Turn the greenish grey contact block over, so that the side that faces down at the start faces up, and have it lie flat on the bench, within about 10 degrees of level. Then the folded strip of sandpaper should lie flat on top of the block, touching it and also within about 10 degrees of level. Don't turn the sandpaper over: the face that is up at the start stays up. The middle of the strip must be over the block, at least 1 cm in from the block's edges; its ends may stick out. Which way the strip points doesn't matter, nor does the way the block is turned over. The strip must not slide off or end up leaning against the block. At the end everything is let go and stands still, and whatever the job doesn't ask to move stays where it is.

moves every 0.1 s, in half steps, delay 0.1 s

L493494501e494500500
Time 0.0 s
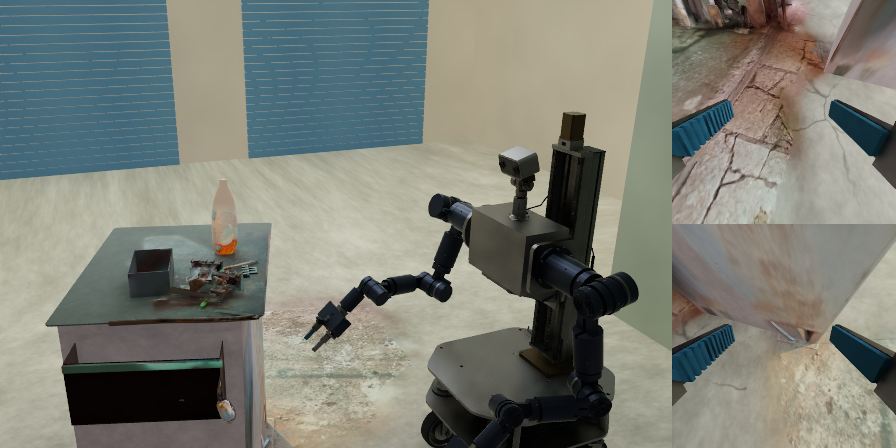C520 R477824795431566471465504594091e592784848 L570836610431566472462501593092e690787654 E500517

R504502495 L471478501499498502500e476500496
R504502495 L439454507500498504500e448498495
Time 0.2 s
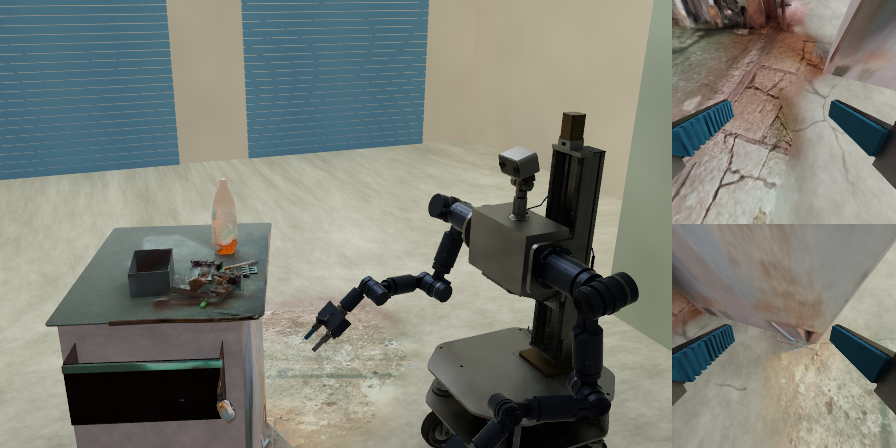C520 R477824795431566471465504594091e592784848 L568835610430566472462500593092e688787654 E500517

L410428512501498507500e420494495
L393404518501498509500e401486493
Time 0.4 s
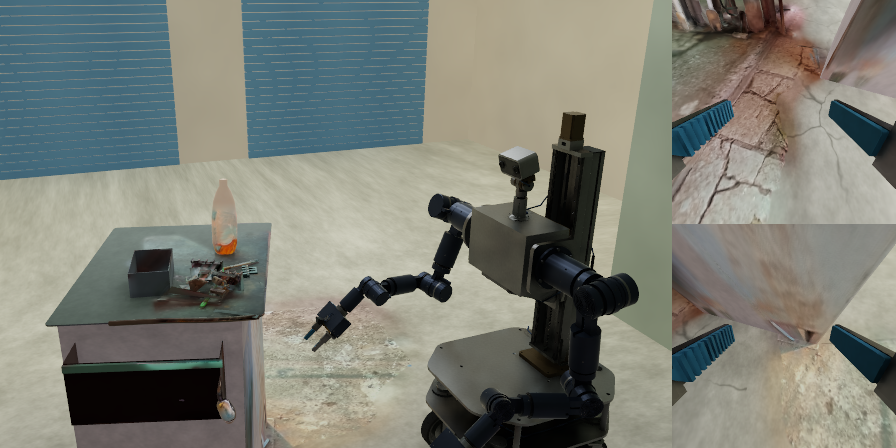C520 R477824795431566471465504594091e592784848 L561830612430565472462498592092e682787653 E500517

L377374524500498511500e384474492
L368342531497498512500e369458492
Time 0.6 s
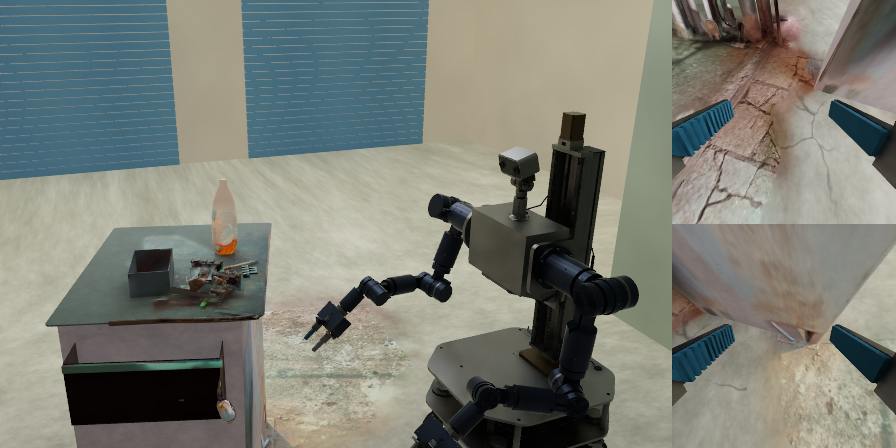C520 R477824795431566471465504594091e592784848 L548819615428563472461497592092e670785653 E500517

L370312536495498513500e362442494
L379286540493496517500e363424496
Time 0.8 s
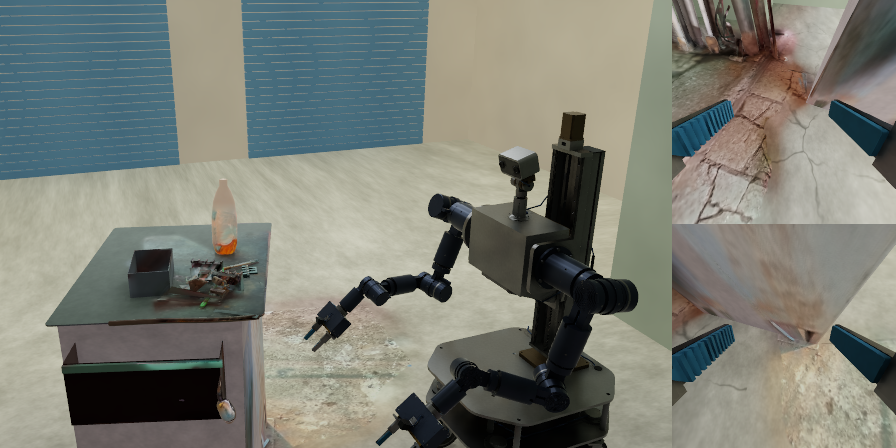C520 R477824795431566471465504594091e592784848 L534801619425560471461496592092e656780652 E500517

L396268547490494518500e367408502
L419260548488494519500e378396505
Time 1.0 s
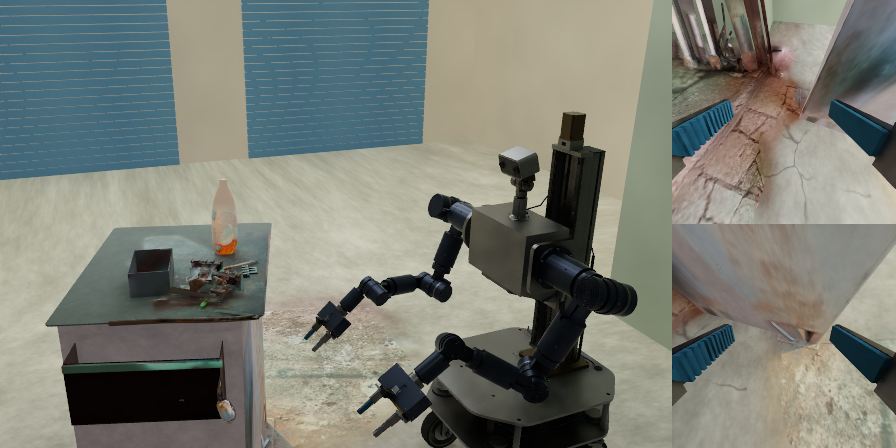C520 R477824795431566471465504594091e592784848 L522778625423555469460496592092e641771652 E500517

L444252550488494519500e392386509
L469254552485492520500e407380515
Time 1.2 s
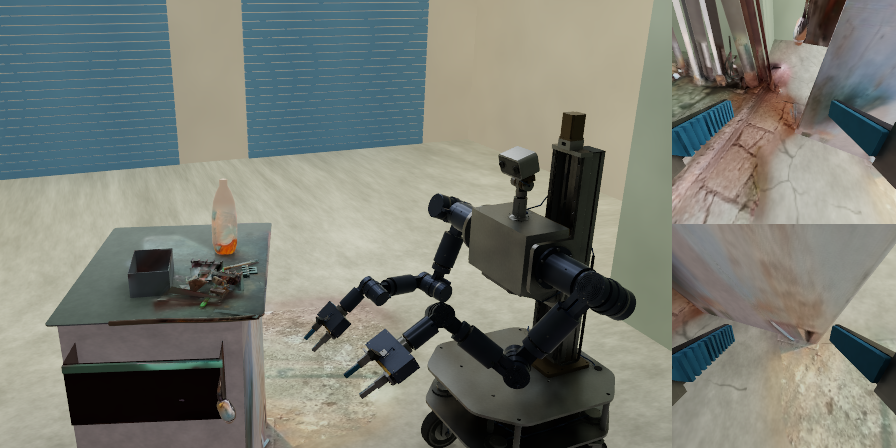C520 R477824795431566471465504594091e592784848 L514752631420548465459497591092e628759653 E500517

L492270551484490522500e428384517
L510288550487490521500e442386519
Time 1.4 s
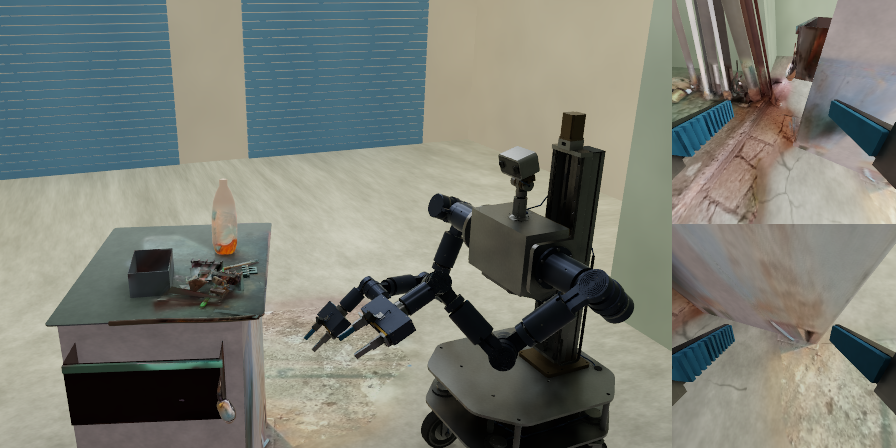C520 R477824795431566471465504594091e592784848 L511727637418541460456499590092e619747655 E500517

L523316542490490520500e457398519
L527350535490490518500e471416518
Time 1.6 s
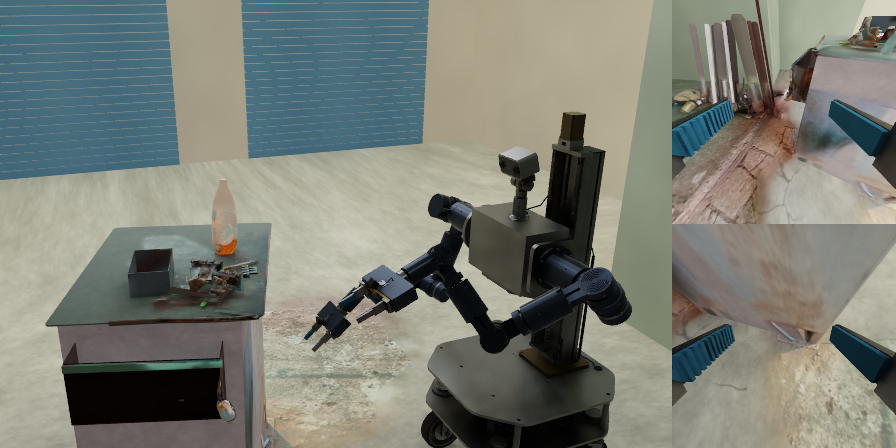C520 R477824795431566471465504594091e592784848 L513705643417533456453500588092e613735657 E500517

L526392526493492512500e482438516
L516440513497496507500e492466510
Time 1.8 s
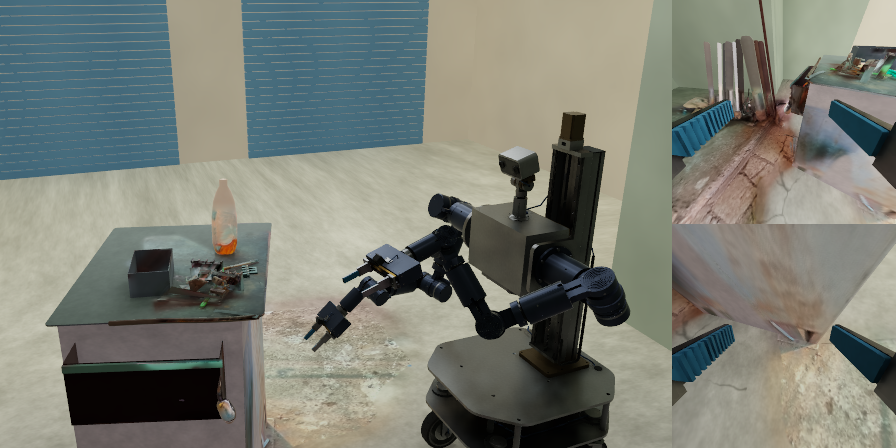C520 R477824795431566471465504594091e592784848 L515691647416527452450500587092e611727659 E500517

L506476500e497488501
L502496494
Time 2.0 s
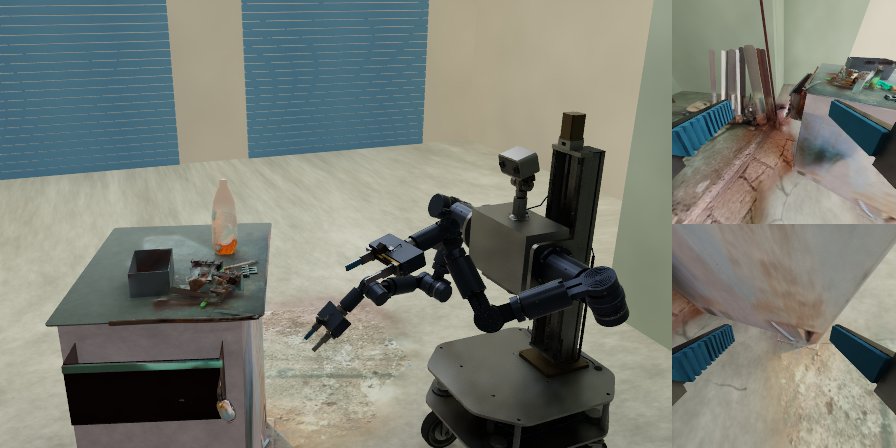C520 R477824795431566471465504594091e592784848 L517686649416524451450500587092e610724660 E500517

L500500494
L500500494
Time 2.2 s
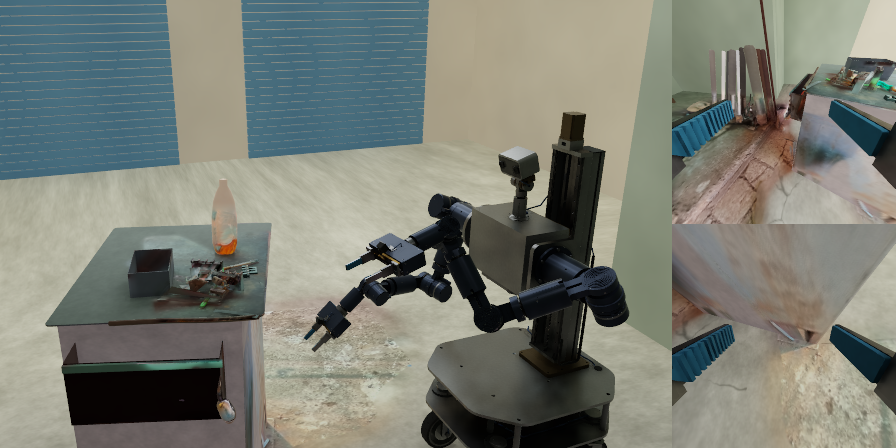C520 R477824795431566471465504594091e592784848 L517685649416524451450500587092e610724660 E500517

L500500494
L500500496
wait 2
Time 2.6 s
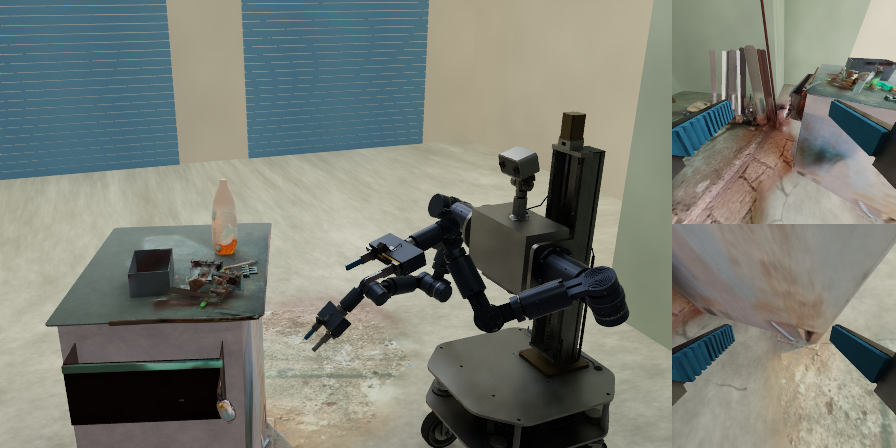C520 R477824795431566471465504594091e592784848 L517685649416524451450500586092e609724660 E500517

hold
B505498495
B509495490
B513493486
B516491482
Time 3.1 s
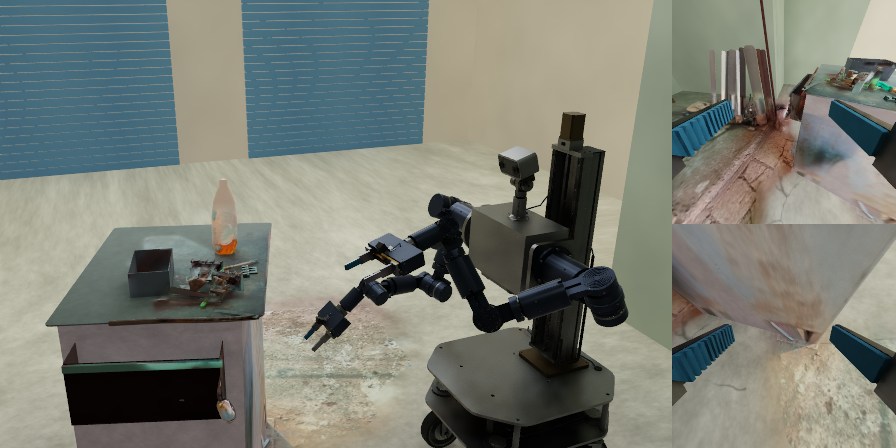C520 R477824796431566472466504594091e592784849 L515685650416524452450500587092e608724661 E500517

B518490480
B518490480
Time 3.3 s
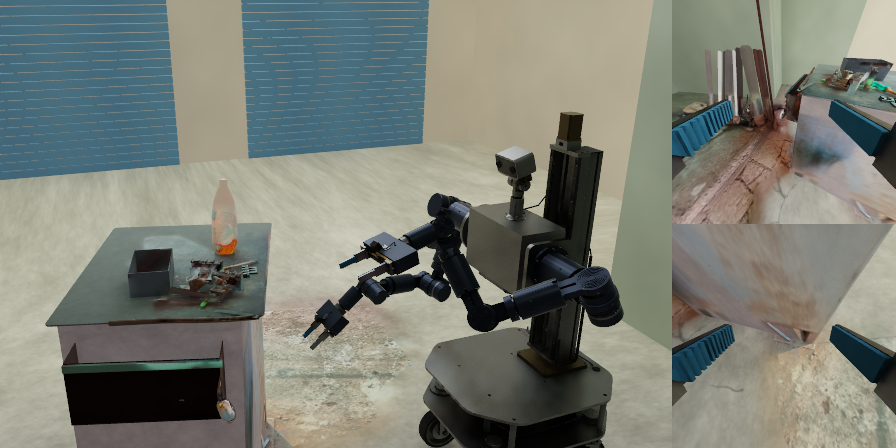C520 R475824800430566473468504594091e592784850 L511685652415524453452500587092e604724662 E500517

B518490479
B518490479
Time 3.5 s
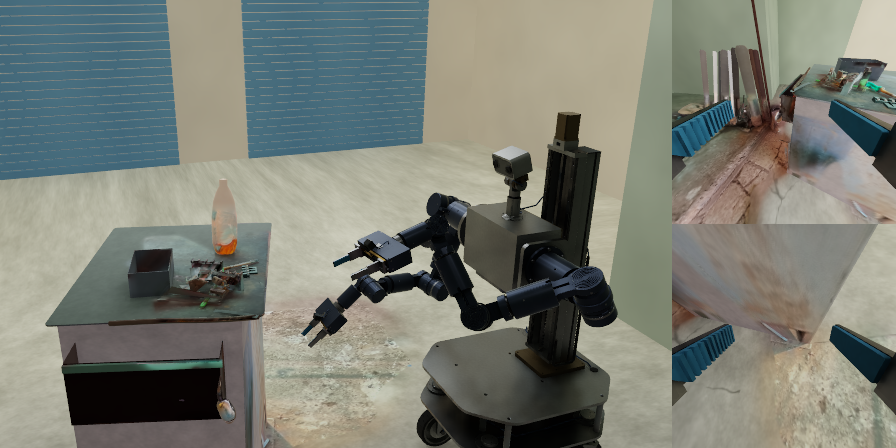C520 R474824804430566474469504595091e591784852 L507685656414524455453500588092e600724663 E500517

B518490479
B518489479
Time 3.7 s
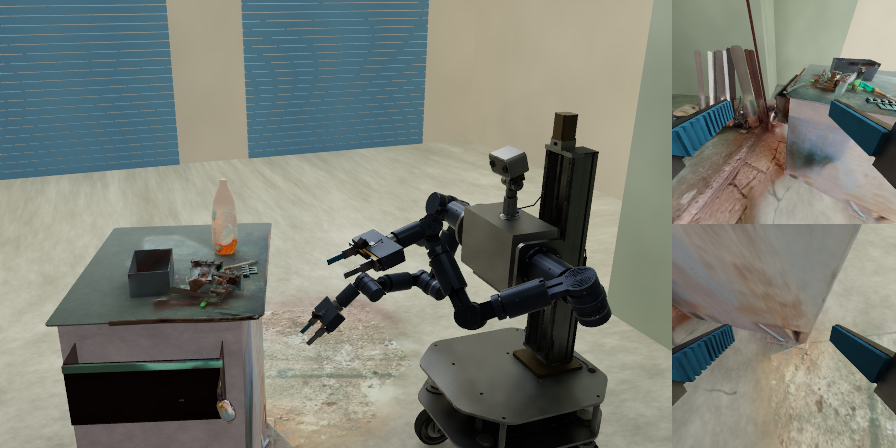C520 R472824808429566476471504596091e590784854 L502685659413524456455500589092e596724665 E500517

B518489480
B518489480
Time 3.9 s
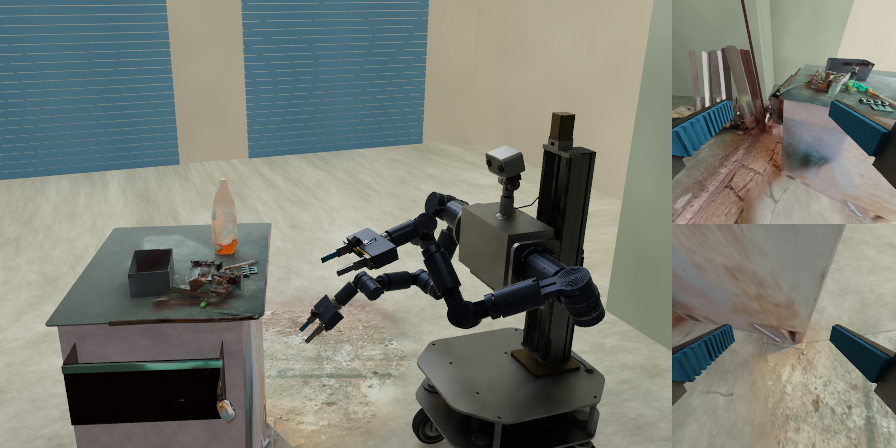C520 R471824812429566477473504596091e590784855 L498685663412524458457500590092e591724667 E500517

B518490480
B518490480
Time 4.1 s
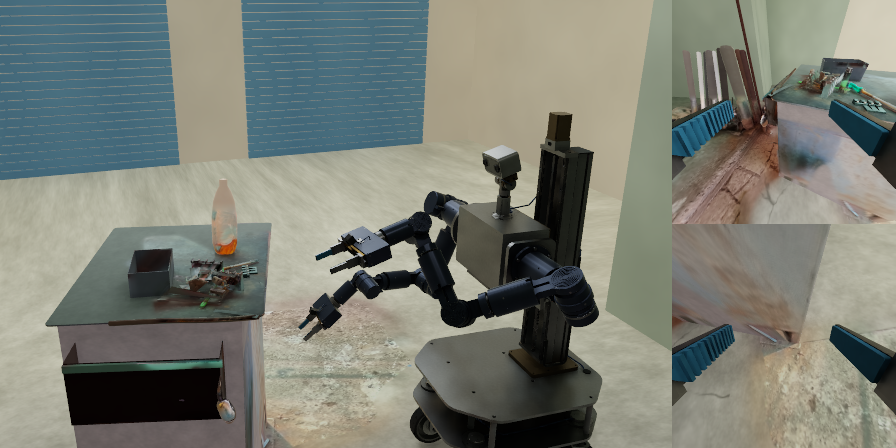C520 R469824816428566479475504597091e589784857 L494685666412524460458500591092e587724669 E500517

B518490479
B518490479
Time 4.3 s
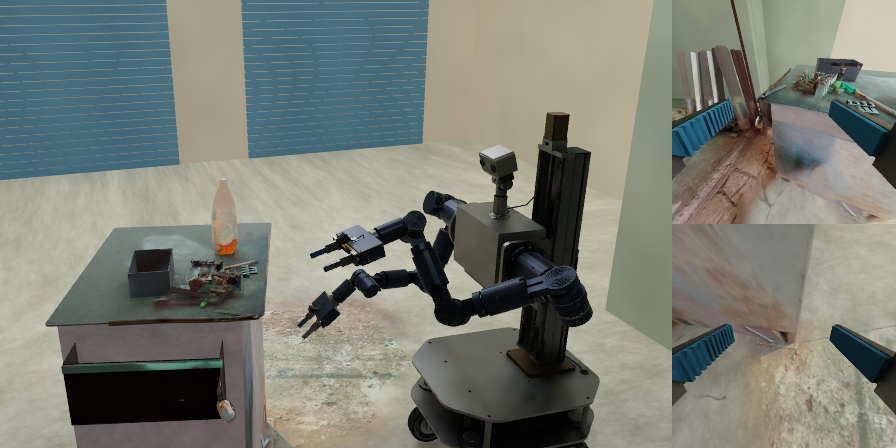C520 R468824820428566480477504597091e589784859 L490685670411524461460500592092e583724670 E500517

B518490479
B518490479
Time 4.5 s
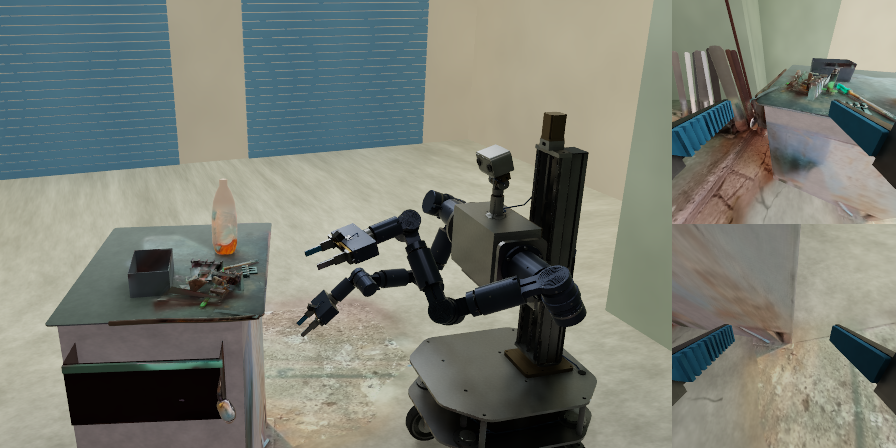C520 R467824824428566481479504598091e588784861 L485685673410524463462500593092e579724672 E500517

B518490479
B518490479
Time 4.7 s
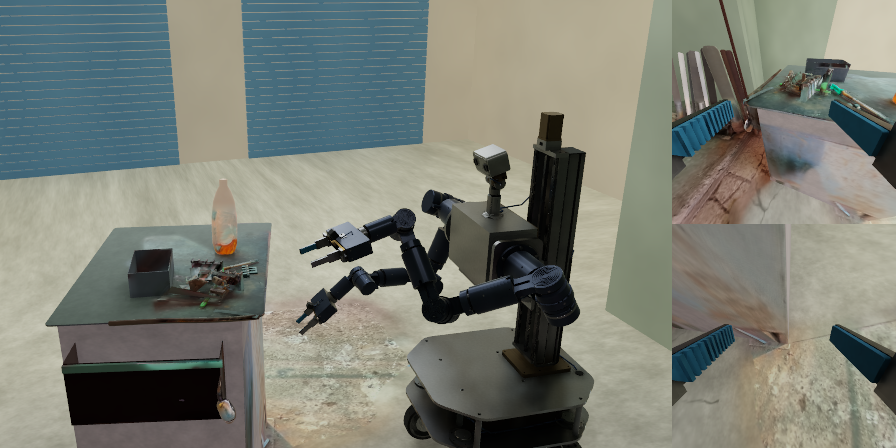C520 R465824828427566483481504598091e588784862 L481685677410524465464500593092e575724674 E500517

B518490480
B518490480
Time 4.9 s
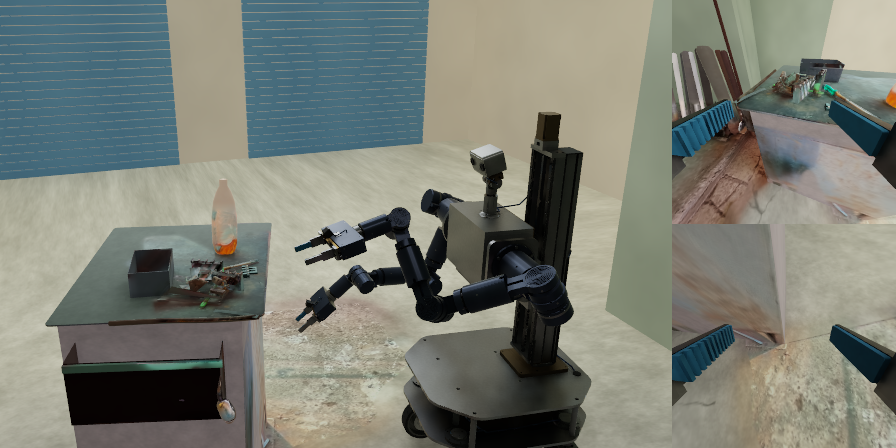C520 R464824832427566484483504598091e587784864 L477685681409524467466500594092e571724676 E500517

B518490480
B519490479
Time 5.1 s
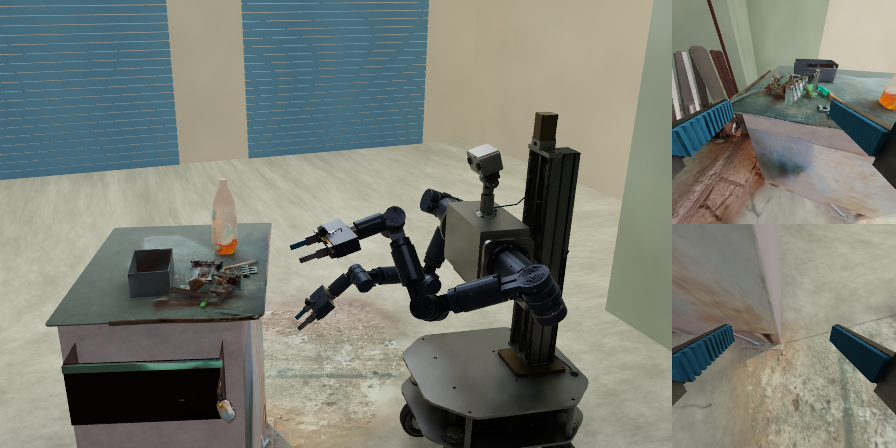C520 R463824836427566486484504599091e587784866 L473685685408524469468500595092e567724678 E500517

B519490479
B519490479
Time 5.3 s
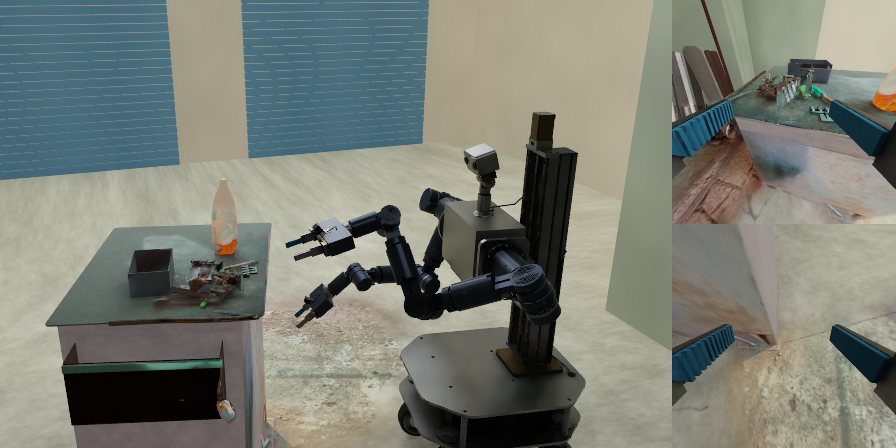C520 R462824840426566487486504599091e586784868 L470685689408524470469500595092e563724681 E500517

B518490479
B518490480
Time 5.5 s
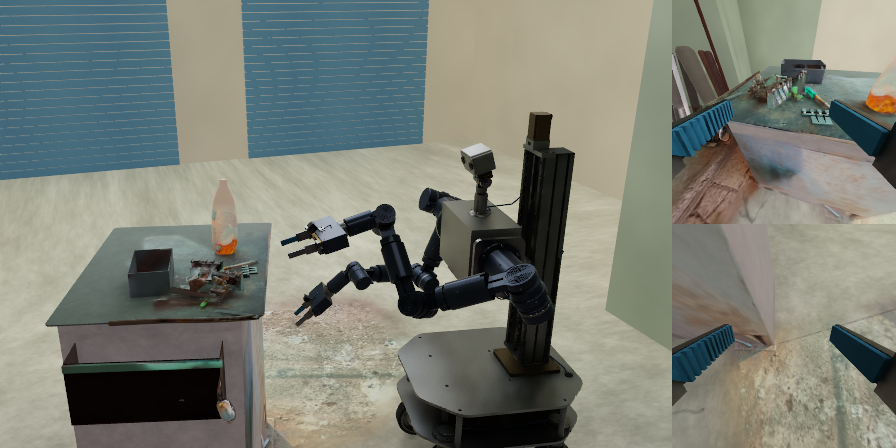C520 R462824845426566489488504599091e586784869 L466685693407524472471500596092e558724683 E500517

B518490480
B518490479
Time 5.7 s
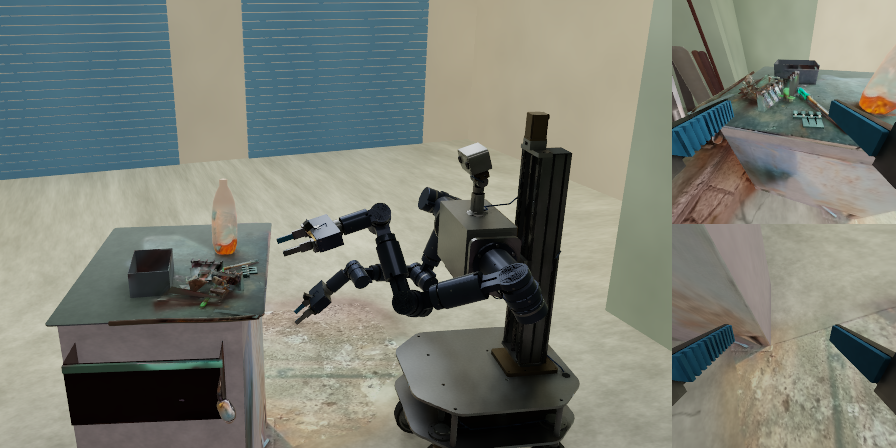C520 R461824849426566490490504599091e586784871 L462685697407524474473500596092e555724685 E500517

B518490479
B518490479
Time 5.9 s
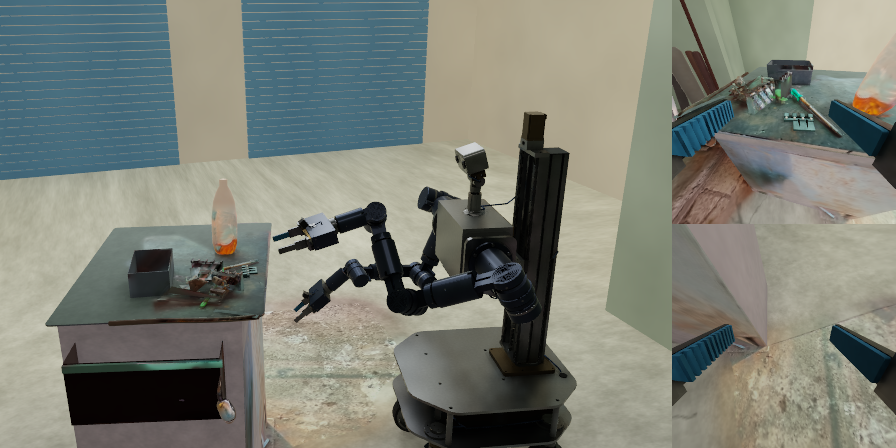C520 R460824853426566491492504600091e585784873 L458685701406524476475500597092e551724688 E500517

B514492485
B510495490
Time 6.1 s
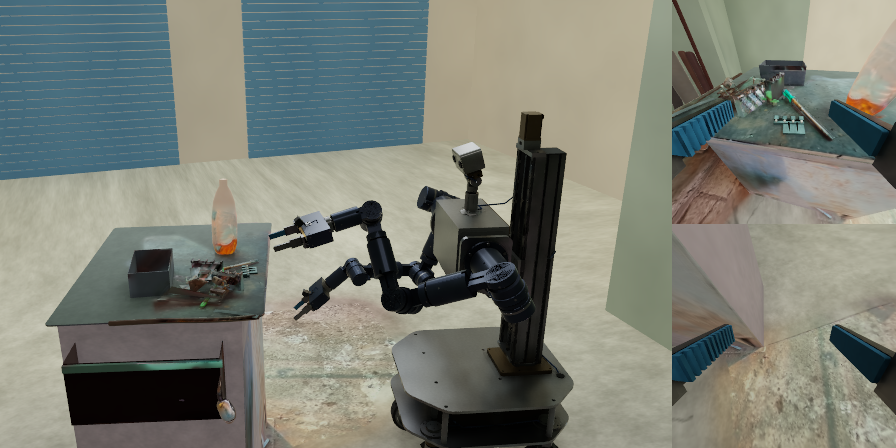C520 R460824857426566493494504600091e585784875 L455685706406524478477500597092e547724690 E500517

B506497495
hold
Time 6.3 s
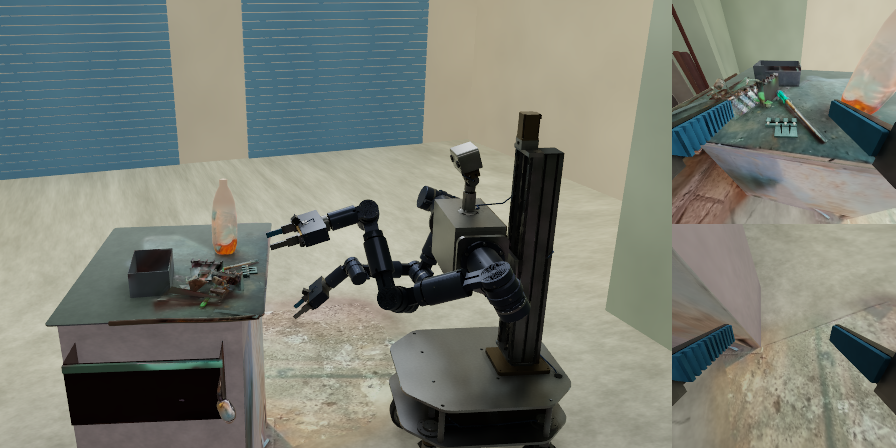C520 R459824860425566494495504600091e585784876 L453685708405524479478500598092e545724692 E500517

hold
hold
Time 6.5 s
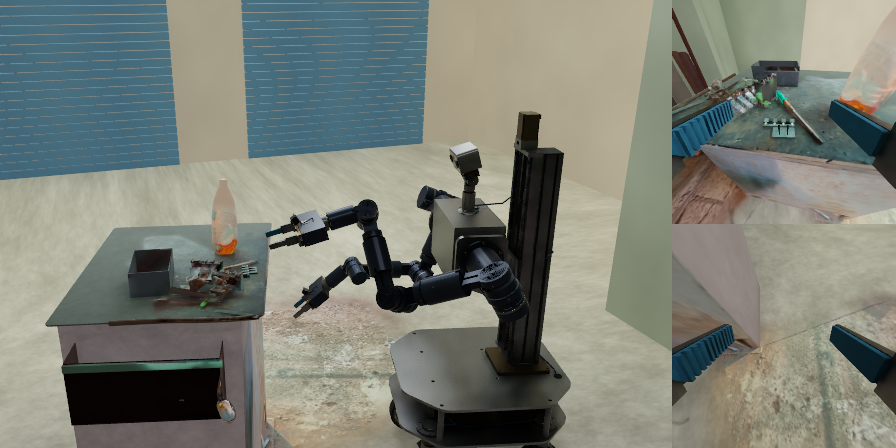C520 R459824861425566494496504600091e585784876 L452685709405524479478500598092e544724692 E500517

hold
L483530487499498506500e500532474
L462598473497502516500e511596423
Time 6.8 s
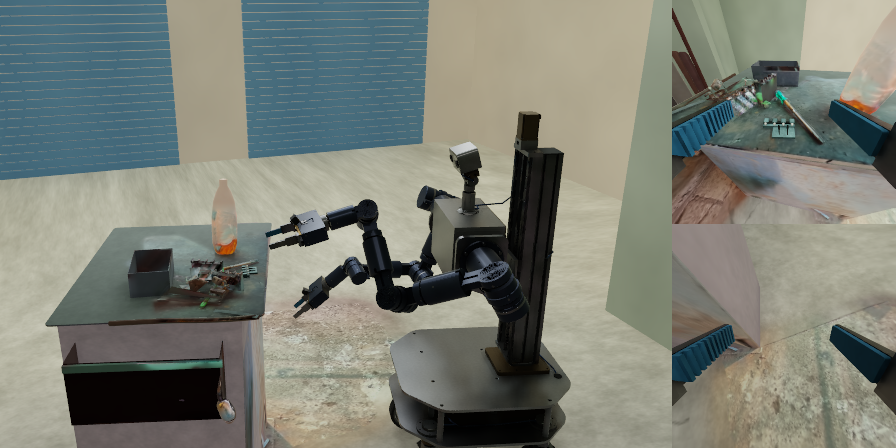C520 R459824861425566494496504600091e585784876 L452687709405523479478499598092e544726690 E500517

L466620477493506515500e520608411
L485570491496504506500e514554455
